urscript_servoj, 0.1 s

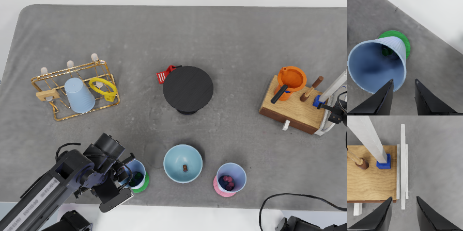R joints -23 79 71 -50 1 1, 321 -444 184, 46 -22 -86, -41 -91 2, 27. L joints -36 63 59 -79 3 110, 139 187 148, 7 -11 -99, -55 83 -13, 23. Camera -2 2 976, 37 3 -93, 2 -100 -2
servoj([-0.3945, 1.3850, 1.2479, -0.8669, 0.0113, 0.0172]) # right
rq_move(180) # right
servoj([-0.6256, 1.0995, 1.0358, -1.3709, 0.0483, 1.9185]) # left
rq_move(190) # left

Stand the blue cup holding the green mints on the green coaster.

servoj([-0.3932, 1.3770, 1.2524, -0.8901, 0.0001, 0.0166]) # right
rq_move(177) # right
rq_move(189) # left
